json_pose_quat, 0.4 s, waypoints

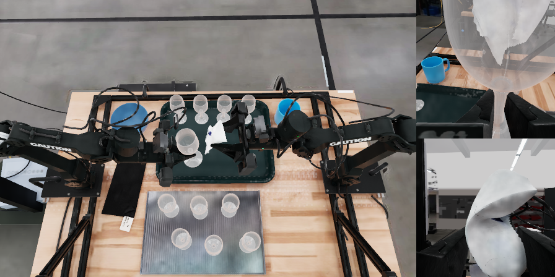R -10 -4 424, -8 96 26, 100 8 0, 40. L -5 58 309, 8 -96 -28, -99 -10 4, 8. Camera -302 4 1047, 42 1 -91, -1 -100 -1
{"right": {"position": [-0.010, -0.004, 0.424], "rotation": [0.583, -0.412, -0.447, -0.539], "gripper": 0.040}, "left": {"position": [-0.005, 0.058, 0.309], "rotation": [0.414, 0.599, -0.529, 0.435], "gripper": 0.008}}

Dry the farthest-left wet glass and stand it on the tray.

{"right": {"position": [-0.009, 0.013, 0.435], "rotation": [0.584, -0.407, -0.452, -0.537], "gripper": 0.035}, "left": {"position": [-0.005, 0.060, 0.310], "rotation": [0.421, 0.617, -0.468, 0.473], "gripper": 0.000}}
